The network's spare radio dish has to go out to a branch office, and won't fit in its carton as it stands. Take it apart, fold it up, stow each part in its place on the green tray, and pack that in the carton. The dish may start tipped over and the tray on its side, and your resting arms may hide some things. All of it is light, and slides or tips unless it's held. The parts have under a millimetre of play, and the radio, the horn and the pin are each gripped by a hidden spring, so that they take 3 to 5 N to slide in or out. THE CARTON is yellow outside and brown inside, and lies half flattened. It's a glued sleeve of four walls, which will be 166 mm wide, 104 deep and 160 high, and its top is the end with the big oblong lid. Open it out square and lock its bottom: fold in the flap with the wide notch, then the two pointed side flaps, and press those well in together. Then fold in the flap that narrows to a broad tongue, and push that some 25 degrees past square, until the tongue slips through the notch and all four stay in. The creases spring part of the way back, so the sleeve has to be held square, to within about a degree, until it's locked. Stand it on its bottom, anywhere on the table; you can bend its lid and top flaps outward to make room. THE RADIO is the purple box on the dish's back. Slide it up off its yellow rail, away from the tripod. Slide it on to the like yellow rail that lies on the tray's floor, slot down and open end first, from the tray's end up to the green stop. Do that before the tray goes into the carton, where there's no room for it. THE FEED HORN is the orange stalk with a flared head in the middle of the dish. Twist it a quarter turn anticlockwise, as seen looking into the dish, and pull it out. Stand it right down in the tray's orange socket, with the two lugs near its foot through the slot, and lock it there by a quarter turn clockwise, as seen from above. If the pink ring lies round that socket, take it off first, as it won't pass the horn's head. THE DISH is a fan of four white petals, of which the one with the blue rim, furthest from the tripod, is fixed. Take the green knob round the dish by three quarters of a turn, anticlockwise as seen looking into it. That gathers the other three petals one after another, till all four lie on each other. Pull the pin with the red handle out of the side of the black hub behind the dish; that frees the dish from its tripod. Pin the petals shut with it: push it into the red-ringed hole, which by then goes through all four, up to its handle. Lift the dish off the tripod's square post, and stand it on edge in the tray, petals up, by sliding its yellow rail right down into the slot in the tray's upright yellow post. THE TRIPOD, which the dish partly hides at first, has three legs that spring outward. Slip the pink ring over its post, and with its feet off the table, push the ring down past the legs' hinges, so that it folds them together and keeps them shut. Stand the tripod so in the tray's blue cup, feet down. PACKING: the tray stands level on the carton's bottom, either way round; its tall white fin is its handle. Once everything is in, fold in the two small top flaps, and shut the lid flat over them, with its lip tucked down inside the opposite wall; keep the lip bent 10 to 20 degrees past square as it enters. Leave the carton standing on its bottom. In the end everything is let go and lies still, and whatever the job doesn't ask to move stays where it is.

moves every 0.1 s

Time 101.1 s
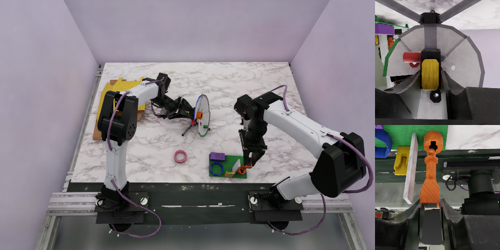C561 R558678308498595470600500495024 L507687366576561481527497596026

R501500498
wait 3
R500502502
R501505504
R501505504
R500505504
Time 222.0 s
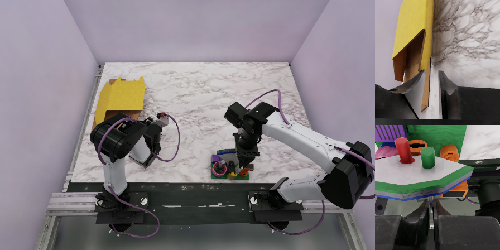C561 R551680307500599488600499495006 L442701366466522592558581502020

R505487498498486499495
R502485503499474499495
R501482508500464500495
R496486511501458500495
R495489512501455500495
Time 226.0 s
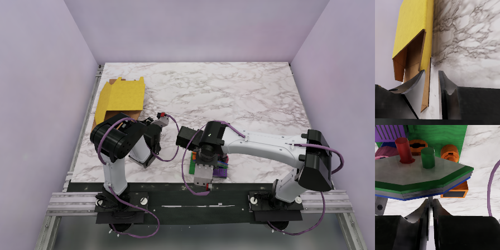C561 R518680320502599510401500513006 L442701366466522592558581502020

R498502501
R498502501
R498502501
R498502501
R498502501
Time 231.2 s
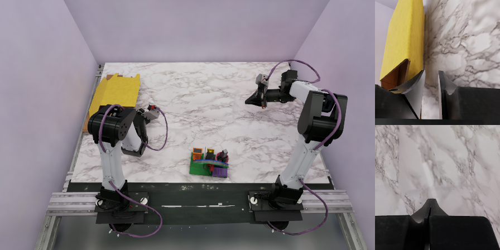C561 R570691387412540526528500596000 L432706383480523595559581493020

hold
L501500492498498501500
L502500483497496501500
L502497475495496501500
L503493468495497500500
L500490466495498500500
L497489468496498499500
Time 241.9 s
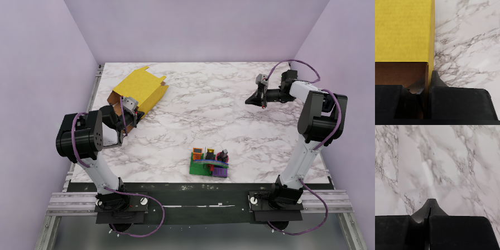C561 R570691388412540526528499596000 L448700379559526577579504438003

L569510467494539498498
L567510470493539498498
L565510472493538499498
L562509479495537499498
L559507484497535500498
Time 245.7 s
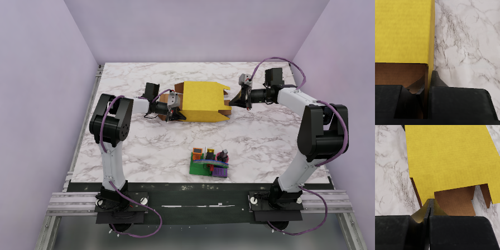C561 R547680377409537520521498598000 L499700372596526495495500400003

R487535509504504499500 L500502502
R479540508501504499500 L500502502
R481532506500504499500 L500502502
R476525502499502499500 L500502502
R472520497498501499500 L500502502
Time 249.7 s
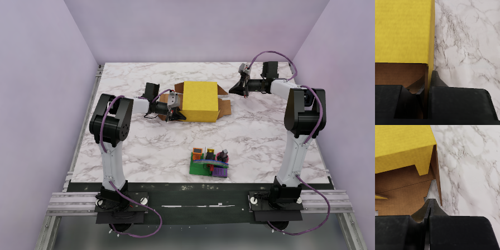C561 R553691406411535530532499595000 L499700372596526495495500400003

R500505532498504499500 L500502502
R498510530499504499500 L500502502
R494514527500502499500 L500502502
R488519520502501499500 L500502502
R483523512503500498500 L500502502
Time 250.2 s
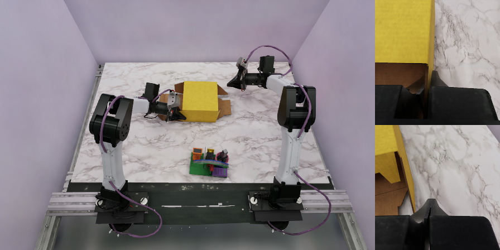C561 R551694417412534532533498594000 L499700372596526495495500400003

R486518490503501498500 L500502502
R492512476503502499500 L500502502
R491508465501504499500 L500502502
R486489468504505499500 L500502502
R486472486509504499500 L500502502
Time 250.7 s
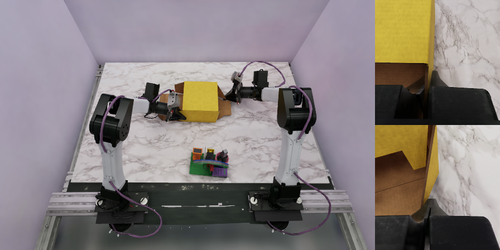C561 R547705404412537531534504594000 L499700371596526495495500400003

R474472489508501500500 L500502502
R468481489505500500500 L500502502
R474490488 L500502503
R486493486501499500500 L500502502
R499491487500497500500 L500502502
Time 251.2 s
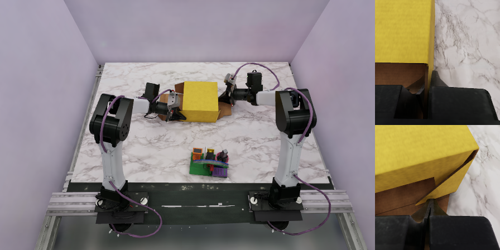C561 R539703400412537530533501594000 L499700371596526495495500400003

R517486487501496500500 L500502503
R531481486502495501500 L500502502
R528480489503496501500 L500502502
R533476487504497502500 L500502503
R529475483504497502500 L500502503
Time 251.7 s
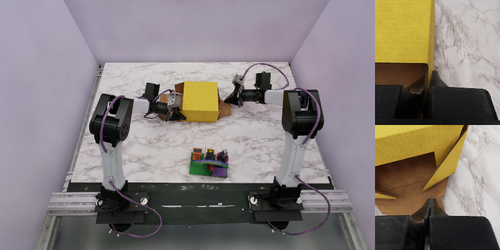C561 R549701397412537528531503595000 L499700371596526495495500400003

R522476482504496503500 L500502503
R519478478504496503500 L500502503
R517481477503496503500 L500502502
R514484475502496503500 L500502502
R512484478502497503500 L500502502
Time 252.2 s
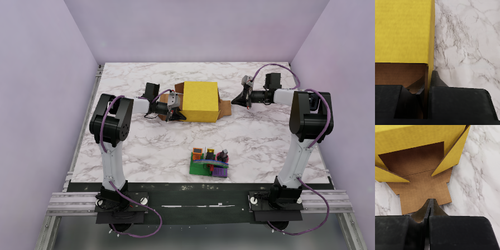C561 R556697391410535527529501596000 L499700371596526495495500400003

R509485481502497503500 L500502502
R507486483502497502500 L500502503
R506487485502497502500 L500502503
R506487485502498502500 L500502503
R506487486502498503500 L500502503
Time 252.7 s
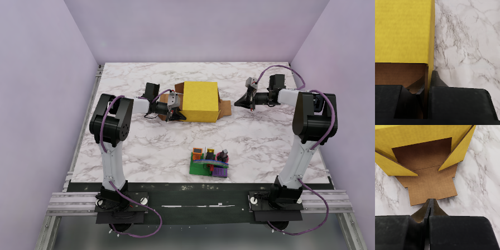C561 R559695388409534525527501596000 L499700371596526495495500400003

R507486486502498503500 L500502502
R505487488502498502500 L500502503
R502489490502499502500 L500502503
R500488492502499502500 L500502503
R500488493502499502500 L500502502
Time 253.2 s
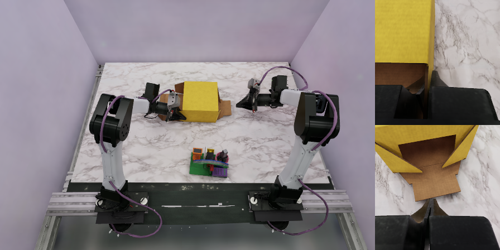C561 R560695386409533524526502596000 L499700371596526495495500400003

R500488495503499502500 L500502502
R500489495502499502500 L500502502
R500490496 L500502502
R501494497 L500502502
R500499497 L500502503
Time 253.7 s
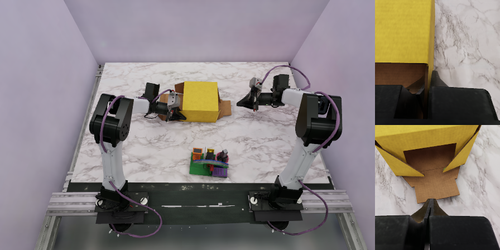C561 R560691385408531525526499597000 L499700371596526495495500400003

R500502498 L500502503
R500503499 L500502503
L500502503
L500502503
L500502503
R503508498504499504500 L498502503500499500498
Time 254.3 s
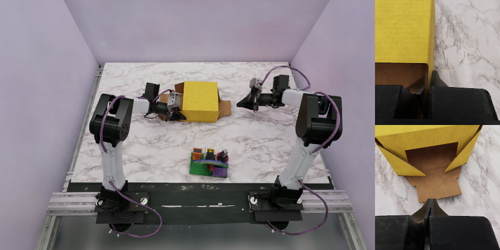C561 R560692384408530524525500597000 L499700371596526495495500400003

R506515496508497509500 L497502504500499499498
R508525496507498508500 L496502504500499498498
R508534500504499505500 L496501504500498497498
R502535502 L495501504500498496498
R496532503500499500500 L494502504500498496498
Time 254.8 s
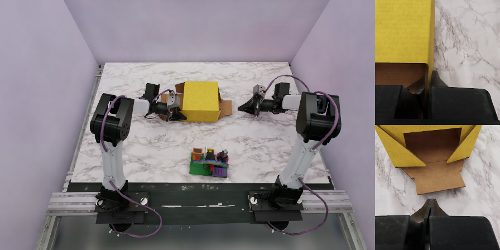C561 R563699383406524525525498597000 L499700371597523494494500400003

R490523503 L493502504500498497498
R485517504500500500500 L493502504500497498498
R480514502 L493502503500497499498
R477512501497500500500 L493502503500497500498
R478509502 L493502503500497500498
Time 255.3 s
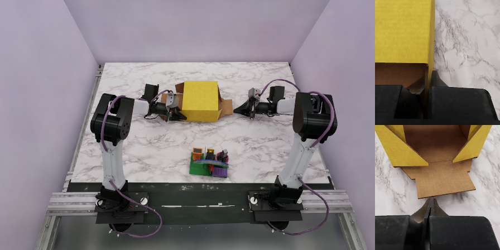C561 R558702382405522524524497597000 L499700372598520494493501400003

R480507504 L493502503500497501498
R481503503498501499500 L496502502
R479499502 L498503501499498503498
R476493501499499501500 L499503501499498504498
R474489499 L501503500500499506498
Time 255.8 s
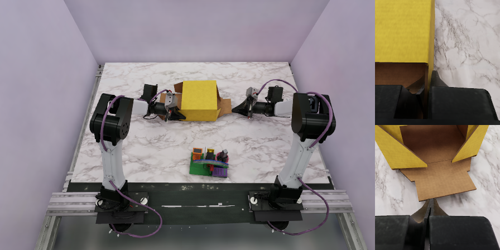C561 R556703383406522527527499596000 L498700372598520495495501400003

R469486498501497503500 L502503500500499506498
R465484497501496504500 L502503500500499507498
R462485496501496505500 L503502499501499507498
R462488495500496506500 L503502499501500506498
R468492495499497505500 L504501498501500505498
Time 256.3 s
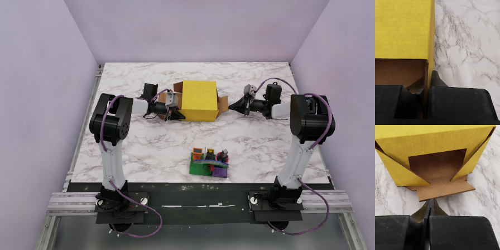C561 R551697385406517528528497596000 L498700373597523496496500400003

R467494494499496505500 L504501498501500505498
R467496494499496504500 L504501498501500505498
R468499494498496504500 L505500498501500504498
R474502495497498503500 L505500498501500504498
R483501501 L505500498501500504498
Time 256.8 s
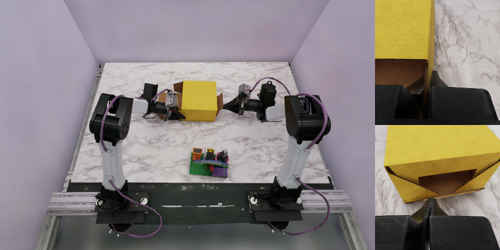C561 R543694383404513524524498597000 L498700373597523496496500400003

R485503502499501502500 L505500498501500504498
R484503502 L504500498500500504498
R485504503 L504500498500500504498
R488505503 L504500498500500504498
R490506503 L504500498500500504498
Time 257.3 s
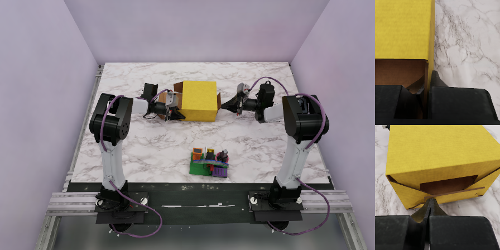C561 R541693383403511523523499597000 L498700373597523496495500400003

R492506503 L504500498500500504498
R492507503 L504500498500500504498
R493507503 L504500498500500504498
R496506502 L504500498500500504498
R499503502 L504500498500500504498
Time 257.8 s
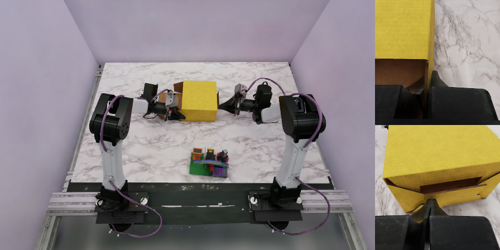C561 R539695383403511524524499597000 L498700373597523496495500400003

R501501502 L504500499501500504498
R501500501 L504500498500500504498
R501500501 L504500498500500504498
L504500498500500504498
L504500499501500504498
R494501501 L505500499501500504498
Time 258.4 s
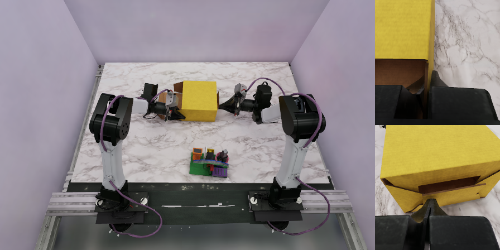C561 R539695383404512525525499597000 L498700373597523496495500400003

R488501502 L505500498500500504498
R481501501 L507500498500501504498
R477501501 L509500498501502504498
R474500501 L511500498501503504498
R474499501 L512501498501504504498
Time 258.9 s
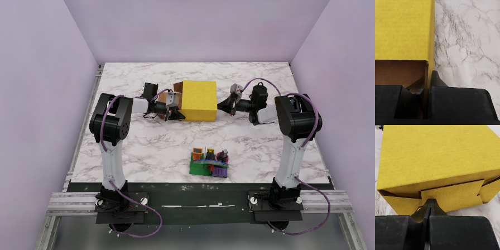C561 R535695384404512526526499597000 L498700373597524496495500400003

R472499501 L513501498501504504498
R472499500 L514500497501505503498
R472498499500497501500 L515501496502505503498
R476496499500497501500 L516501495502505502498
R479494499501497502500 L516501495502505502498
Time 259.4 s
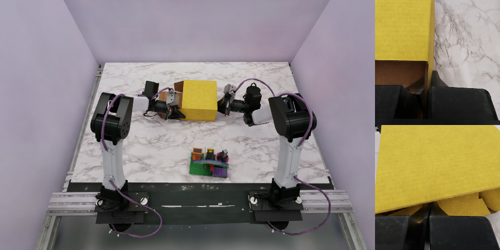C561 R528697384405513527528499596000 L498700373597525494494499400003

R480494499501496502500 L517501495502505502498
R482495500501497502500 L517501494502505502498
R480494500501496501500 L517501494502505502498
R481493499501496501500 L517500494502505502498
R483492499502496501500 L517500494502505502498
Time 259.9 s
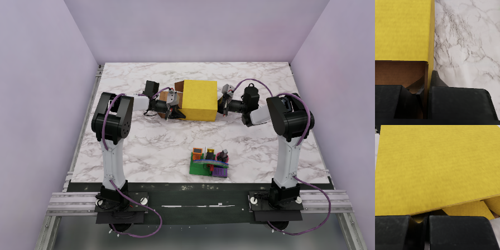C561 R527697385405513528528500596000 L498700374597525493493499400003

R483492499502496501500 L517501493502505502498
R483492499502496501500 L517500493502504502498
R483492499502496501500 L517500493502504502498
R483492499502496501500 L517500493502504502498
R483492499502496501500 L517501493502504502498
R483492499502496501500 L517501493502504502498
R498493495502494501500 L514501493502503503498
R512494492502493501500 L511501494502502503498
R521495490502492501500 L509501494502501503498
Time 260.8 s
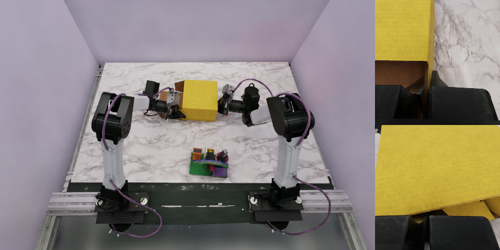C561 R527697384404512527527500596000 L499700374597525493493499400003

R534498489499493500500 L507501495502500503498
R542501488497495499500 L502501496501498503498
R540501489496497498500 L500501497501498503498
R540491493497498496500 L498501497500497503498
R539481496500498494500 L497501498500496503498
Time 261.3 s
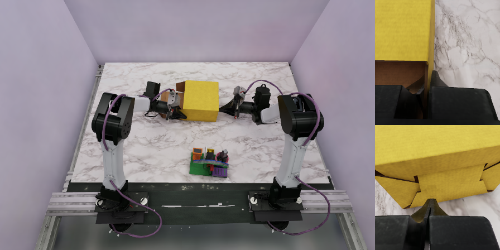C561 R541700382405517525526504597000 L500700373597524493493502400003

R540473499501498493500 L496501498499496503498
R532472502503498495500 L496501498499496503498
R529476502502498496500 L496501498498497504498
R524483497500497498500 L496501498498497504498
R523483497499497498500 L496501498498497504498
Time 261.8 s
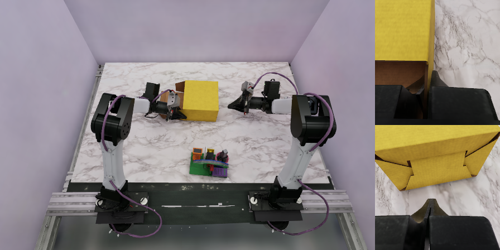C561 R551696385406525525526500596000 L499700373597524494494503400003

R523480499 L496501498498497504498
R521480499501498500500 L496501498498497504498
R516481497 L496501498498497504498
R513482496501498502500 L496501498498497504498
R512483497501498503500 L496501498498497504498
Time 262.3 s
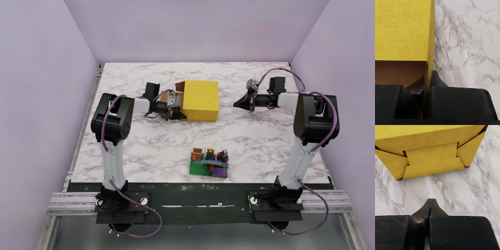C561 R557694385407528525526500597000 L499700373597524494494503400003

R512483498501498503500 L496501498498497504498
R513482500502498504500 L496501498498497504498
R512483499501499504500 L496501498498497504498
R509486498500499505500 L496501498498497504498
R506489497500499505500 L496501498498497504498
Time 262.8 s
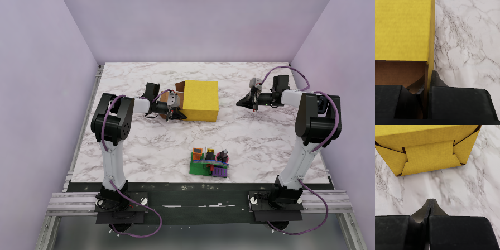C561 R560692386408529525526499597000 L499700373597524495494503400003

R504488498500498505500 L496501498498497504498
R503488499501499505500 L496501498498497504498
R503488499500499505500 L496500498498497504498
R503489498500499505500 L496500498498498504498
R503490499500499505500 L496501498498498504498
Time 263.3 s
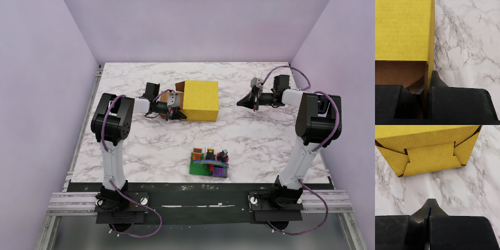C561 R560692386407528525525499597000 L499700373597524495494503400003

R502492499500499503500 L496501498498498504498
R500495500 L496501498498497504498
L496501498498497504498
L496501498498497504498
L496501498498497504498
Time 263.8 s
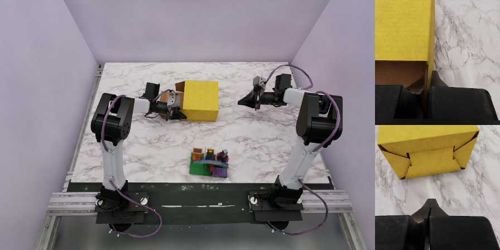C561 R561689385406525524525500597000 L499700373597524495494503400003

L496501498498497504498
L496501498498497504498
R510501491498500499500 L490498480494504515498
R520500481495499498500 L484496462490510527498
R526495480492502492500 L481481460494516535498
R528490481490505486500 L480471460500520541498
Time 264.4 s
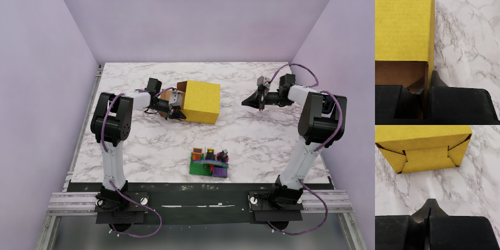C561 R566688383407528524525502597000 L499697371593535488487501401003

R506476478490513482500 L479465464506522545498
R486458477493520478500 L478461468512523546498
R466440468499524483500 L475462471518522545498
R454434467503527489500 L472465476522521542498
R453447461504525498500 L472467483525518539498
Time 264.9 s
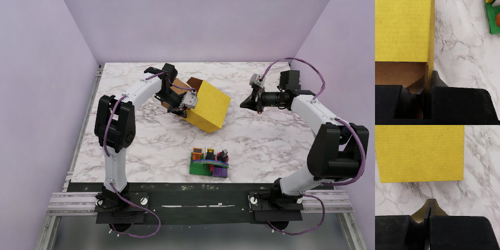C561 R555670368417544535539499592000 L500684363567571477462506408003

R456461458502523503500 L473468489527517537498
R463469465502520506500 L476471492528516535498
R469470473502519507500 L477471493529515534498
R482474487502517506500 L478475495528514533498
R490480495501516505500 L479477496528514533498
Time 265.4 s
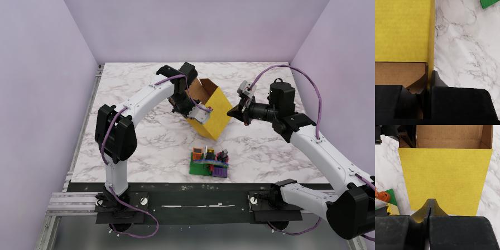C561 R538657351419538545548499588000 L502676356537592489439515422003

R499490504500514503500 L480482497527514534498
R503497507500511501500 L480486499526514534498
R504499508501509501500 L478490503524513536498
R505499508502507500500 L474494507523513538498
R504499507503506500500 L472497511520511535498
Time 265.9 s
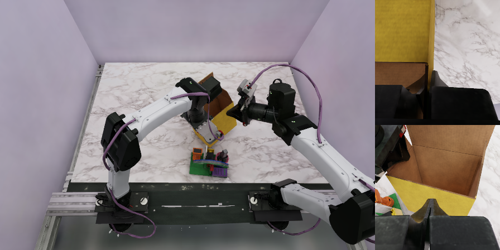C561 R538656351422539549554502584000 L505674351509599509421512441003

R504498507503506500500 L474500513516509531498
R503498506503505500500 L475504515511505523498
R502498504503504501500 L478508514507502517498
R501497502502502501500 L483507512504501511498
R500498501 L486506508502501507498
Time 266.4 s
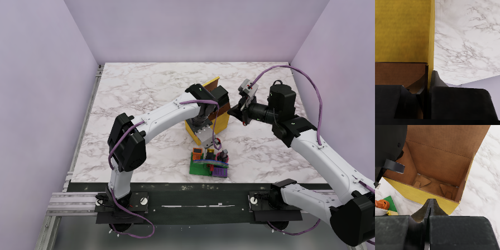C561 R539656352425538554558500581000 L501675353490597521416503446003

R499498501 L489505506501501505498
L491505505500501504498
L492505504
L493505504
L493504504
